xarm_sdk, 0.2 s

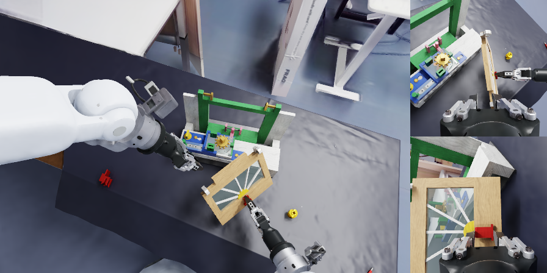R 401 -120 91, 67 59 -46, -21 -44 -87, 34. L 405 41 284, 14 -48 -87, -64 -71 29, 26. Camera 198 -45 898, 42 14 -90, 31 -95 0
right.set_servo_cartesian([401.2, -119.9, 91.4, -117.7, -10.0, -43.4])
right.set_gripper_position(321)
left.set_servo_cartesian([404.6, 40.8, 283.6, 161.5, -24.1, -34.5])
left.set_gripper_position(244)

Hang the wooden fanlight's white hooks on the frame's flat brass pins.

right.set_servo_cartesian([390.6, -84.4, 96.3, -112.7, -7.2, -46.7])
right.set_gripper_position(201)
left.set_servo_cartesian([404.5, 40.8, 283.6, 161.5, -24.1, -34.5])
left.set_gripper_position(247)
